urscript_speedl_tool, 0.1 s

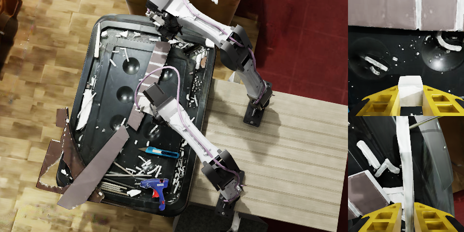R -15 1206 479, -6 100 5, 59 -1 81, 12. L -51 1197 146, -17 98 4, 32 2 95, 21. Camera 1259, 0 99 12, 100 0 0

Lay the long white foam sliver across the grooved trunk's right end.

speedl(in_tool([-0.004, -0.065, -0.006, 0.03, -0.01, -0.19]), a=5) # right
rq_move(232) # right
speedl(in_tool([0.069, -0.036, 0.015, -0.01, 0.01, -0.05]), a=5) # left
rq_move(211) # left
